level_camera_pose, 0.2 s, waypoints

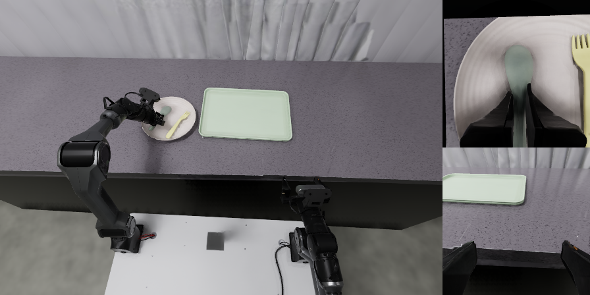R 260 747 313, -3 31 95, 100 3 2, 100. L -263 784 607, 27 83 48, 87 1 -50, 19. Camera 800, -1 86 51, 100 1 0
R565687328497531595600503502100 L434696402527583548587501450019

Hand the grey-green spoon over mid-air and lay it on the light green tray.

R565684335497544590600503502100 L435692401527584547587500450000
